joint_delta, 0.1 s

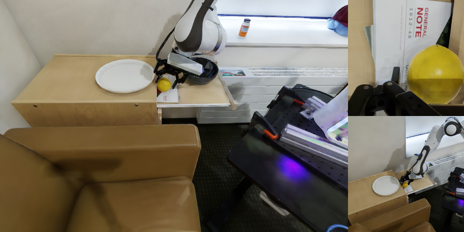R joints -3 47 22 -121 21 183 26, 579 209 42, 24 30 -92, 59 71 39, 74. Camera 110 614 492, 48 -49 -73, -68 -74 5

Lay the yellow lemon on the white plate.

R501511499508492506496458
